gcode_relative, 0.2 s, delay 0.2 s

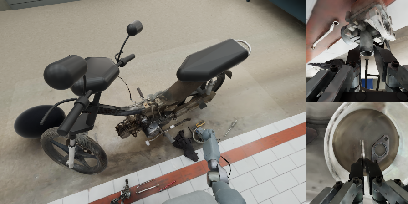R 499 -510 62, 24 -15 -96, 41 -88 25, 6. L 213 272 142, 50 -54 -68, 73 68 0, 19. Camera 112 74 1493, 53 -14 -83, -26 -96 0

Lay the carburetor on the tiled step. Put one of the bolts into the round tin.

T1 G91 G1 X2.2 Y-0.7 Z-7.2 A0.0 B0.0 C0.0 S0.0
T2 G91 G1 X-0.1 Y0.0 Z-1.2 A0.0 B0.0 C0.0 S0.0
